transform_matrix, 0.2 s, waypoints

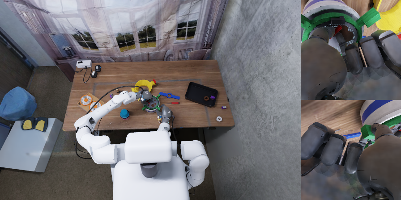R 424 -90 90, 44 38 -82, -67 74 -1, 13, tips -45 -155 228, -45 -176 229, -17 -148 130, 6 -146 128, 25 -145 122. L 488 -8 87, 10 10 -99, 74 -67 1, 5, tips -71 158 214, -74 170 215, -37 148 124, -17 150 123, 3 155 118. Camera -130 -5 1335, 46 -2 -89, -5 -100 -1
right matrix: -0.604 -0.667 0.435 0.424 -0.550 0.745 0.378 -0.090 -0.576 -0.011 -0.817 0.090; gripper: 0.013; thumb: -0.045 -0.155 0.228; index: -0.045 -0.176 0.229; middle: -0.017 -0.148 0.130; ring: 0.006 -0.146 0.128; little: 0.025 -0.145 0.122
left matrix: 0.662 0.743 0.100 0.488 0.736 -0.669 0.099 -0.008 0.141 0.008 -0.990 0.087; gripper: 0.005; thumb: -0.071 0.158 0.214; index: -0.074 0.170 0.215; middle: -0.037 0.148 0.124; ring: -0.017 0.150 0.123; little: 0.003 0.155 0.118

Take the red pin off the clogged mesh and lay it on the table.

right matrix: -0.604 -0.668 0.435 0.424 -0.550 0.744 0.379 -0.090 -0.576 -0.010 -0.817 0.090; gripper: 0.000; thumb: -0.046 -0.155 0.228; index: -0.045 -0.175 0.229
left matrix: 0.661 0.743 0.100 0.488 0.737 -0.669 0.098 -0.009 0.140 0.009 -0.990 0.087; gripper: 0.000
